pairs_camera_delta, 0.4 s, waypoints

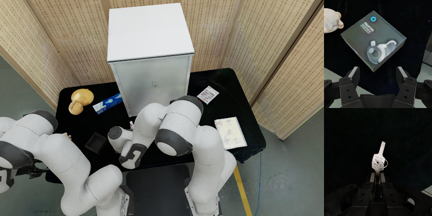R -218 286 1184, 1 52 86, 89 39 -24, 6. L -689 335 1118, 48 15 86, 57 69 -44, 56. Camera 1191, -2 -52 -85

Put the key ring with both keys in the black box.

R: position x=-23 y=-54 z=-24 rotation rx=-3.7 ry=-1.2 rz=+0.4 grip=-6 | L: position x=+0 y=+0 z=+0 grip=-1
